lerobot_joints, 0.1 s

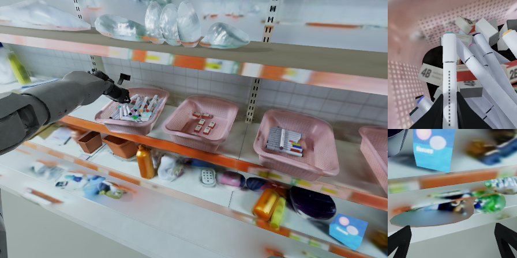R joints 5 -8 1 97 0 -40 -1, 600 -278 -201, 79 -8 -61, 1 -99 14, 89. L joints 68 78 -75 -50 69 36 25, 638 853 79, 65 13 -75, 13 -99 -6, 13. Torso joints -43. Base. Head 33 36. Camera 112 80 546, 66 46 -59, 57 -82 1
{"right_j1.pos": 5.3, "right_j2.pos": -7.9, "right_j3.pos": 0.8, "right_j4.pos": 97.0, "right_j5.pos": -0.1, "right_j6.pos": -39.9, "right_j7.pos": -0.9, "right_grip.pos": 99, "left_j1.pos": 67.6, "left_j2.pos": 77.6, "left_j3.pos": -74.9, "left_j4.pos": -49.9, "left_j5.pos": 68.5, "left_j6.pos": 36.0, "left_j7.pos": 25.2, "left_grip.pos": 15, "t1.pos": -42.9, "forward.pos": 0.0, "left.pos": 0.0, "turn_left.pos": 0.0, "pan.pos": 33.1, "tilt.pos": 36.0}

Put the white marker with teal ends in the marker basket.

{"right_j1.pos": 5.3, "right_j2.pos": -7.9, "right_j3.pos": 0.8, "right_j4.pos": 97.0, "right_j5.pos": -0.1, "right_j6.pos": -39.9, "right_j7.pos": -0.9, "right_grip.pos": 99, "left_j1.pos": 68.3, "left_j2.pos": 77.8, "left_j3.pos": -74.9, "left_j4.pos": -50.8, "left_j5.pos": 67.9, "left_j6.pos": 37.8, "left_j7.pos": 25.2, "left_grip.pos": 0, "t1.pos": -42.9, "forward.pos": 0.0, "left.pos": 0.0, "turn_left.pos": 0.0, "pan.pos": 32.9, "tilt.pos": 36.0}
